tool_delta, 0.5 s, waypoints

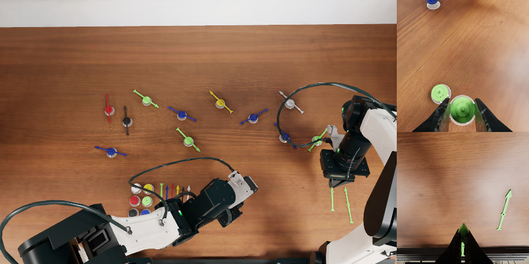R 333 833 205, -4 94 -33, 100 1 -9, 3. L 96 840 179, 63 66 41, 55 0 -84, 22. Camera 897, -1 92 38, 100 1 0

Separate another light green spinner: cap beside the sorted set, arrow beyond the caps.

R486539533496497490497 L488511509499500500478
